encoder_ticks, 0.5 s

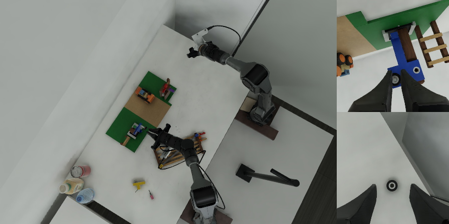R joints -14 115 -75 -15 25 27, 458 -440 54, 43 -25 -86, -50 -87 0, 44. L joints -47 113 -64 92 43 71, 432 67 103, 87 8 -48, 6 96 27, 11. Camera 291 131 1440, 8 -14 -99, -86 -50 0
1889,3359,1196,1872,2335,2357,44,1517,3336,1317,3099,2538,2855,11

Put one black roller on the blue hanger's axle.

1889,3359,1196,1872,2335,2357,44,1539,3364,1269,3094,2522,2882,11
